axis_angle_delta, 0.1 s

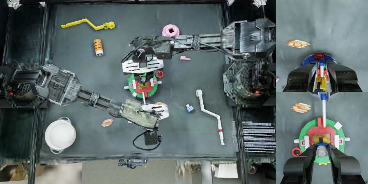R 3 -25 97, -22 -3 -98, -11 99 0, 22. L -97 -32 74, 36 5 -93, -15 99 0, 10. Camera -264 -1 990, 24 0 -97, -1 -100 0

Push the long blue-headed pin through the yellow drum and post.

right position: 0.4 -0.3 -0.5; rotation: -0.97 -0.21 -0.06 0.9; gripper: 0.0
left position: 0.6 -0.5 1.1; rotation: -0.91 -0.41 0.03 1.0; gripper: 0.0
